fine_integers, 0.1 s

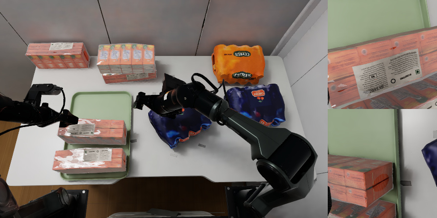R 298 29 188, 18 54 -82, -5 -83 -56, 100. L 260 313 190, 20 -41 -89, -20 -91 37, 100. Camera 2 -2 862, 40 -3 -92, -1 -100 2
29808,2928,18839,-25452,1348,-2130,9980,25995,31277,18962,27089,-2170,3339,9980

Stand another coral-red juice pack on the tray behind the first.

31087,-1172,18726,-26359,1995,-2604,9979,26206,32060,18817,27619,-3577,3418,9934
